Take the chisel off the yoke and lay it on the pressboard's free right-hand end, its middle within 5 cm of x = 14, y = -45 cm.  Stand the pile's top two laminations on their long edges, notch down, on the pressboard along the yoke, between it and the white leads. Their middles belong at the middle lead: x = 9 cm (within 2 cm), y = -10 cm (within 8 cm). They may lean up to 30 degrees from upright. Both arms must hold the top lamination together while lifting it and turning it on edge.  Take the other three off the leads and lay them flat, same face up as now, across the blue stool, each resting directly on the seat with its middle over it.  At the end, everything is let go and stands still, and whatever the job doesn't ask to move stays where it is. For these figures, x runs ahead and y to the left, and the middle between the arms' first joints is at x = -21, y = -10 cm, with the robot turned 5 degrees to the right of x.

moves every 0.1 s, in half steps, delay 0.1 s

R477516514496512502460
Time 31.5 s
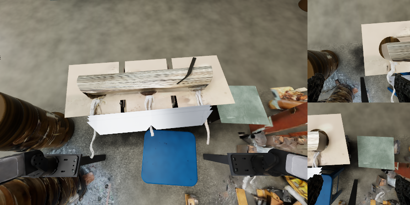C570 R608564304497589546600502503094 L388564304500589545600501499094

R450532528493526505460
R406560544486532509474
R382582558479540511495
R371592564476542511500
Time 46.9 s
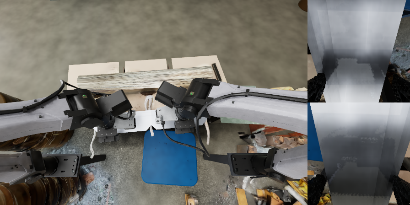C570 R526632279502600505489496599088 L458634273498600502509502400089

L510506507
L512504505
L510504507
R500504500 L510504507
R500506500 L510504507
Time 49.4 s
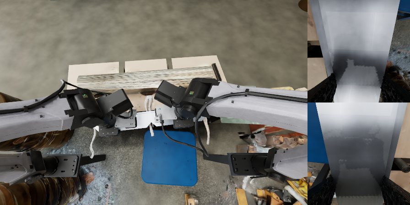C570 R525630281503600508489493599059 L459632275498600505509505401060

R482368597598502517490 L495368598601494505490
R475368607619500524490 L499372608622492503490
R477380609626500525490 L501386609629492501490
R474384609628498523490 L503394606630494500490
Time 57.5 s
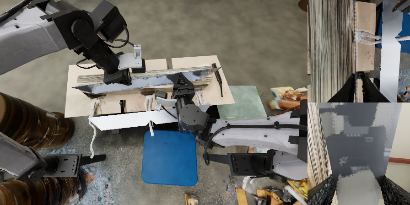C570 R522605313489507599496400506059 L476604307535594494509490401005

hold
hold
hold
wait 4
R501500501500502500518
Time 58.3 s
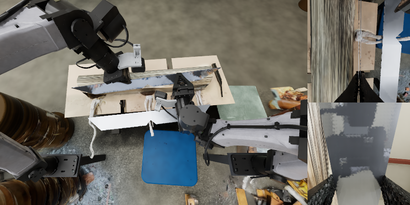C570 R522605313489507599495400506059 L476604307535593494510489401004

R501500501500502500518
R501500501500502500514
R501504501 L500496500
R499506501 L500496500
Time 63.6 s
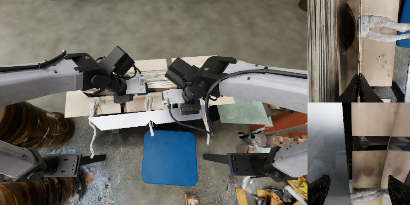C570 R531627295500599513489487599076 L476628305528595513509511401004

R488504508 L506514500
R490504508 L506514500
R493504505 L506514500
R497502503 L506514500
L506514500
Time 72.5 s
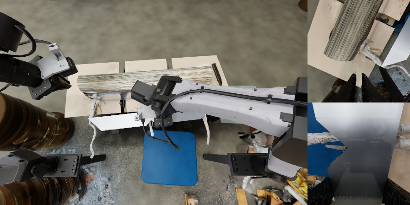C570 R509634280505600500489501599059 L428594299521595525549512414011

R499348436503502503490
R495372384508502510490
R495394349511502515490
R504428327511504515490
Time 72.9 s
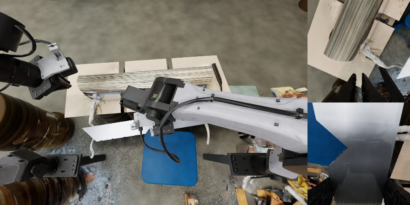C570 R507620265504600500484500599060 L428594299521595525549512414011

R512458321509506511490
R502482331509508514490
R487490339509508519490
R474532368507508525490
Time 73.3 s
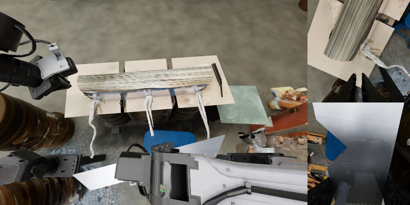C570 R510621232507600502475500597060 L428594299521595525549512414011

R464570397506508529490
R464620448504512528490
R457650488504514525490
R477660531504520522490
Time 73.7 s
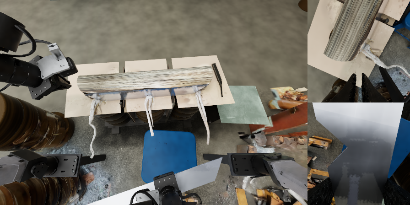C570 R512637217502600503472498596060 L428594299521595525549512414011

R501652555504524520490
R537610593504532520490
R551576619505538521490
R553554641505538521490
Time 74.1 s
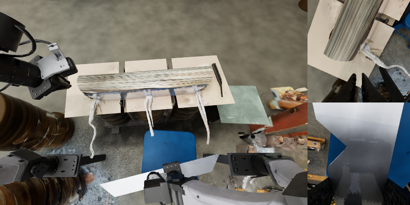C570 R525662228507600503483498598060 L428594299521595525549512414011

R544538651507536522490
R498532642507526528490
R465538630508518529490
R456548587509508522490
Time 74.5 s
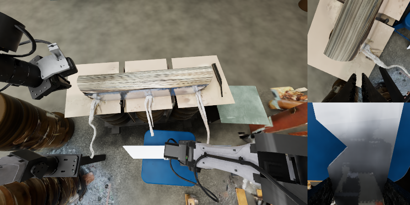C570 R536670249506600502503498600060 L428594299521595525549512414011

R472562548508504512490
R480540522507500507490
R473514518508500510490
R463496520509500514490
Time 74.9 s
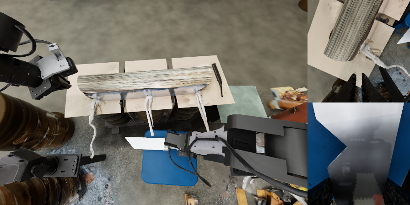C570 R538679253506600501505498600060 L428594299521595525549512414011

R464492519509502514490
R470492518509502511490
R473492518508502510490
R477492517507502507490
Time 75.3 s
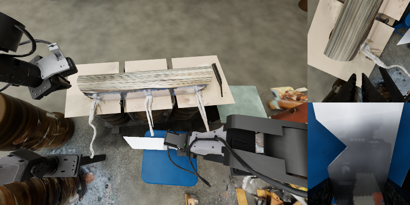C570 R536679254503600502504497600060 L428594299521595525549512414011

R479494514506502505490
R486494509504502504490
R493496505
R499496501
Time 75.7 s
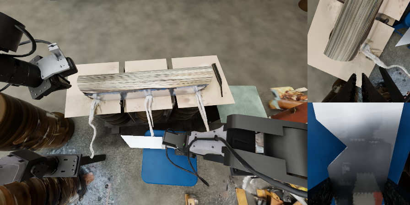C570 R533678255501600505504495600060 L428594299521595525549512414011

hold
hold
hold
hold
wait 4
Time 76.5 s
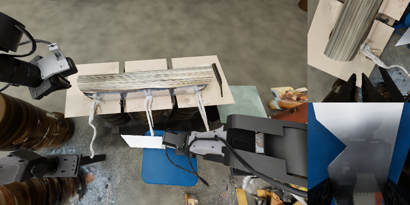C570 R533678255501600505505495600060 L428594299521595525549512414011

R497500500
R497502500
R497506500
R497512500
R497516500
R499518501
R500522500
R504524498
R506524497
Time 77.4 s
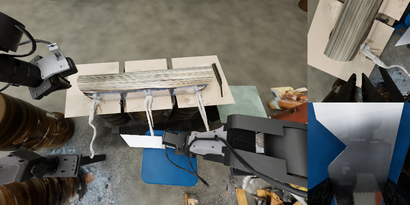C570 R532678256499600506505495600060 L428594299521595525549512414011

R510524498
R511524497
R514524497
R513524495
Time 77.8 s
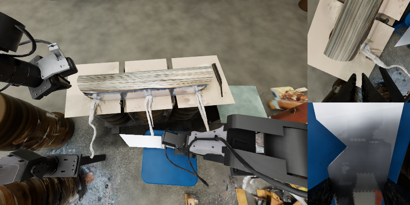C570 R532679256499600506505494600060 L428594299521595525549512414011

R513520495
R507512498
R500504500
hold
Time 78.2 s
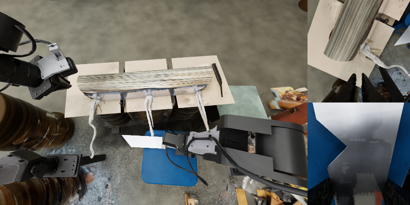C570 R534681255501600505505495600060 L428594299521595525549512414011

hold
hold
R504502498
R504502498
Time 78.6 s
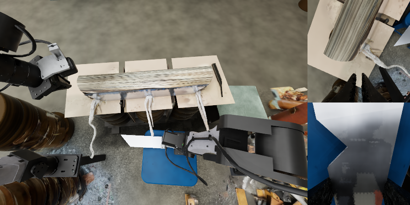C570 R533681256501600505505495600060 L428594299521595525549512414011

R504502498
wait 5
R501500499500498500514
R503500500500498500507
hold
R504502493
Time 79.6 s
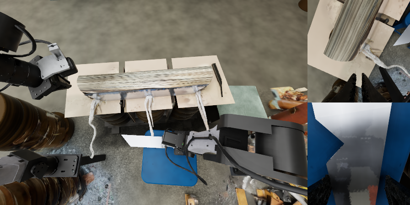C570 R533681257501600507506493600067 L428594299521595525549512414011

R505502494
R505502494
R507502495
R507502495497500497490
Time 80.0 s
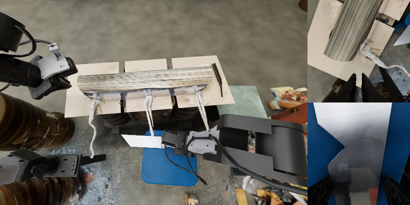C570 R532681257499600507506493600067 L428594299521595525549512414011

R508502497498500496490
R508502497500500497494
R508500500
R508500500
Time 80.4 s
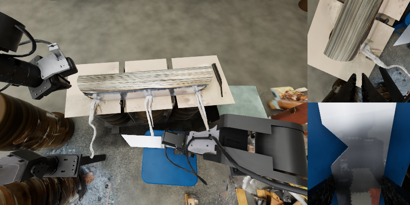C570 R532681256499600505506495600060 L428594299521595525549512414011

R508500500
R515466495500500494507
R521430492498502490500
R513414480500504492500
R492406473503506500500
R465436444505508507500
R459466417503510508500
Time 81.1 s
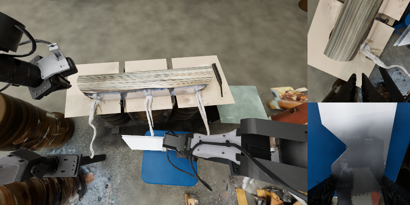C570 R533672250502600504504496600060 L428594299521595525549512414011

R459496414502508507500
R454512426503508508500
R461526462502510507500
R470534489502510507500
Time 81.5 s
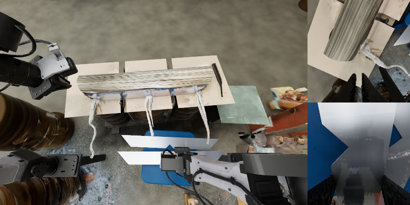C570 R532674236504600505500495600060 L428594299521595525549512414011

R469518504502510510500
R462504506501508511500
R458492505502508513500
R459490506502506513500
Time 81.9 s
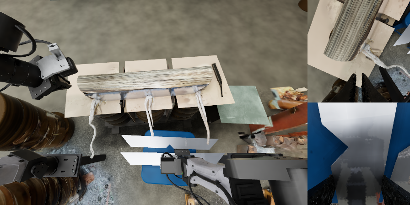C570 R533678236506600505501495600060 L428594299521595525549512414011

R462492506502506513500
R462492506501506511500
R465492506502506510500
R476494505500504508500
